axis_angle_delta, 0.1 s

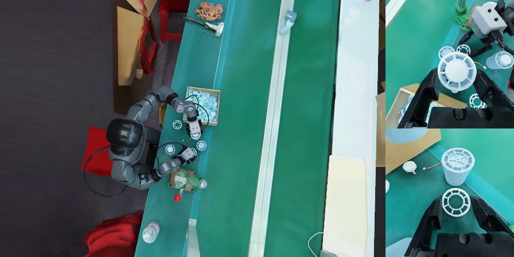R 290 38 23, 48 58 -66, 77 -64 0, 51. L 290 129 121, 30 -58 -76, -90 -44 -2, 53. Camera 322 -117 1432, -4 20 -98, 98 20 0

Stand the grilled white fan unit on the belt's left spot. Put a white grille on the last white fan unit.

right position: 0.1 0.2 4.5; rotation: 0.85 -0.51 0.14 1.2; gripper: 4.2
left position: 6.6 0.7 -0.3; rotation: -0.02 0.10 1.00 21.5; gripper: 4.2
